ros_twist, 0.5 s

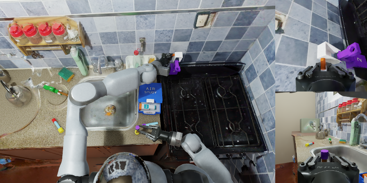R 280 -33 127, 34 94 -9, 94 -34 0, 23. L 715 -260 207, 69 -59 -42, -52 0 -85, 16. Camera 21 -42 1143, 43 1 -90, -3 -100 -2

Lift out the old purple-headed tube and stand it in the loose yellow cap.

right_twist: {linear: {x: 0.004, y: 0.016, z: -0.007}, angular: {x: 0.00, y: 0.00, z: 0.00}}
right_gripper: {position: 0.000}
left_twist: {linear: {x: 0.000, y: 0.000, z: 0.000}, angular: {x: 0.00, y: 0.00, z: 0.00}}
left_gripper: {position: 0.000}
